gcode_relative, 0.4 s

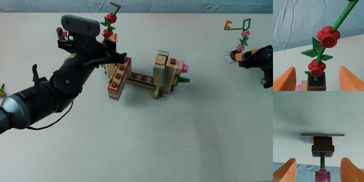R 485 -417 57, 67 23 -71, -32 95 1, 55. L 401 65 248, 90 -27 -33, -29 -96 -1, 53. Camera -11 -3 706, 48 -3 -88, -2 -100 2

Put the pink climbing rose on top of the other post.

T1 G91 G1 X1.1 Y-0.7 Z-0.5 A0.0 B0.0 C0.0 S54.5
T2 G91 G1 X0.0 Y0.0 Z0.0 A0.0 B0.0 C0.0 S53.0
